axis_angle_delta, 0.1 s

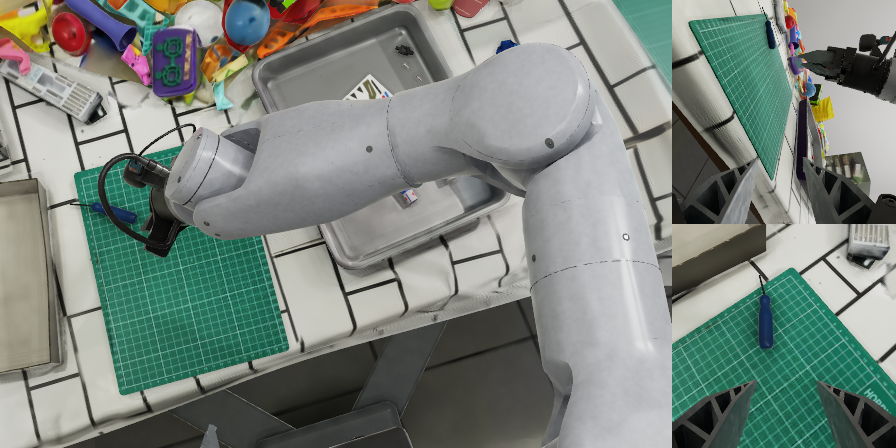R 416 108 70, 28 36 -89, 78 -62 -1, 42. L 127 119 65, 92 -32 -24, 14 -31 94, 32. Camera 95 -18 1105, 22 -7 -97, -29 -96 0

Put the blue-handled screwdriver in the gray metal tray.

right position: 0.3 1.9 -0.1; rotation: -0.01 -0.32 0.95 1.5; gripper: 3.6
left gripper: 3.1
